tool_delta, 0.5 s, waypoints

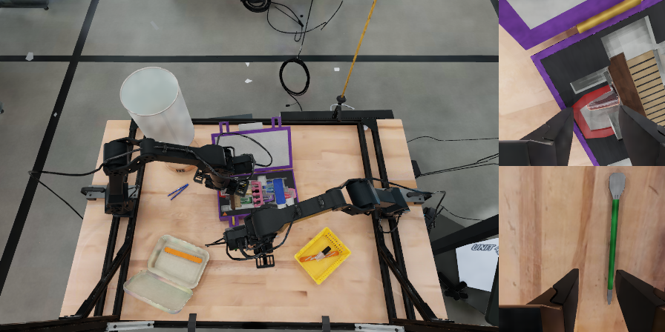R 32 992 180, 0 100 0, -10 0 99, 24. L -101 997 359, 1 100 -1, 95 -1 -32, 31. Camera 1055, -1 91 41, 100 1 0

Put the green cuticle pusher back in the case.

R520519523500501500501 L465356507501501564499
